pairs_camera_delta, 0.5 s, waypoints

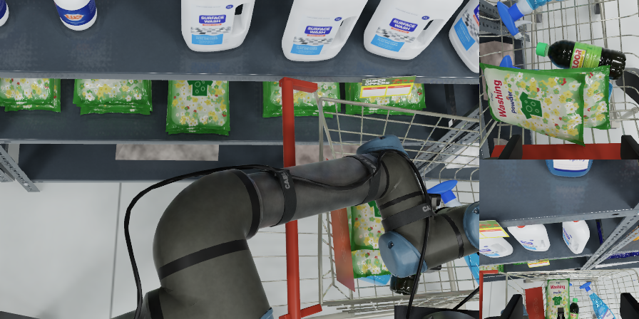R 429 -159 711, -5 -18 98, 99 8 6, 88. L 350 150 1296, -9 17 98, -5 98 -17, 87. Camera 717, 8 -28 -96

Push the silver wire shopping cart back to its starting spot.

L: position x=-91 y=-66 z=-161 rotation rx=-1.3 ry=-10.9 rz=+0.2 grip=+1
